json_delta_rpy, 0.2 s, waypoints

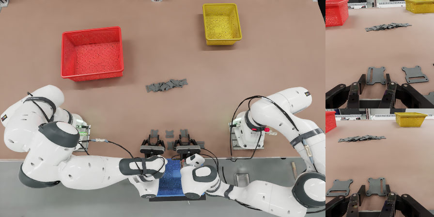R -78 -152 15, 85 1 -53, 2 -100 1, 45. L -78 28 14, 85 -4 -53, -6 -100 -2, 45. Camera -249 -21 1128, 30 0 -95, -1 -100 0

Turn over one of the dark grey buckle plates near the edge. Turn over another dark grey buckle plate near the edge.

{"right": {"position": {"x": 2.8, "y": -0.7, "z": 31.2}, "rotation": {"roll": -0.3, "pitch": 7.2, "yaw": 0.0}, "grip": 0.30}, "left": {"position": {"x": 2.8, "y": 1.9, "z": 35.1}, "rotation": {"roll": 1.3, "pitch": 7.6, "yaw": 0.4}, "grip": 0.30}}
